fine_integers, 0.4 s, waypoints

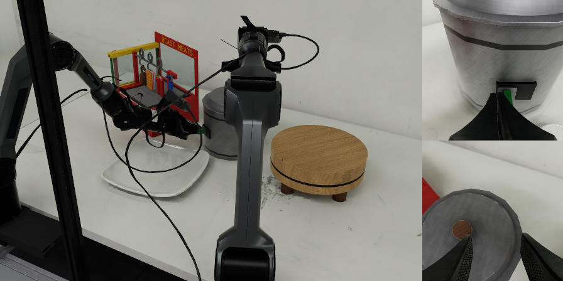R 533 -54 220, 64 29 -71, 42 -91 0, 45. L 465 72 72, 76 -51 -41, -56 -83 0, 0. Camera -546 -541 711, 76 42 -50, 49 -87 0
53322,-5447,22028,-26990,-5907,-11138,4475,46547,7199,7166,22978,-7022,14835,0

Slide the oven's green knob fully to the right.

53303,-5467,22074,-26964,-5901,-11153,4566,45523,5567,7079,22965,-7119,14795,0
